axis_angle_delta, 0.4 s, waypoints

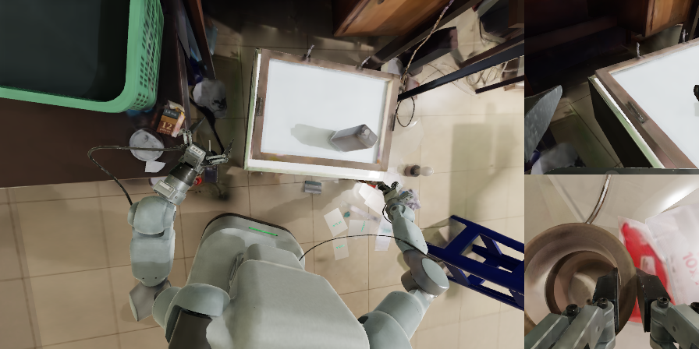R 521 -652 94, 56 -9 -82, -16 -99 -1, 15. L 422 324 543, 93 -26 -25, -27 -96 -1, 101. Camera 344 249 1089, -3 -17 -99, 32 -94 15

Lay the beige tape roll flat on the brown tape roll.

right position: 0.1 -0.5 -0.3; rotation: -0.68 -0.23 -0.70 0.6; gripper: 0.0
